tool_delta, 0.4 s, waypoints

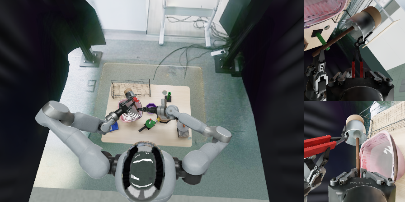R -104 1195 407, -87 44 21, 48 86 16, 9. L -128 1103 451, 66 17 73, -53 -59 61, 28. Camera 1427, 1 93 37, 100 -1 0

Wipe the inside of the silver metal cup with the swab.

R530510526500501500491 L500500500500500500472
